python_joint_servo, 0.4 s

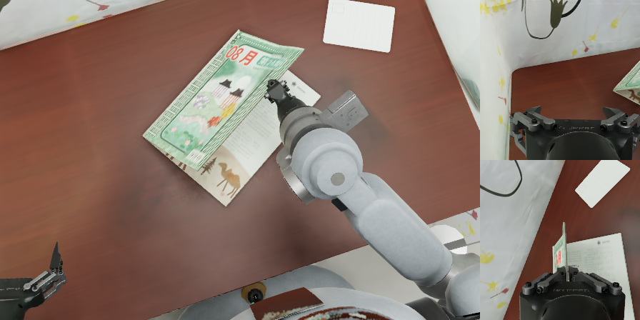R joints -68 76 2 128 82 7 84, 445 -124 149, 67 0 -75, -69 -38 -62, 5. L joints 129 -71 -75 -137 -29 30 30, 304 341 183, 79 -21 -57, -27 -96 -2, 102. Camera 104 46 1256, 20 -7 -98, -31 -95 0
right.servo_j([-1.183, 1.326, 0.027, 2.239, 1.425, 0.115, 1.462])
right.gripper.move(0.005)
left.servo_j([2.258, -1.232, -1.303, -2.387, -0.500, 0.526, 0.522])
left.gripper.move(0.102)

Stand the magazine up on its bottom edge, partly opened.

right.servo_j([-1.393, 1.099, 0.176, 2.252, 1.682, 0.006, 1.037])
right.gripper.move(0.000)
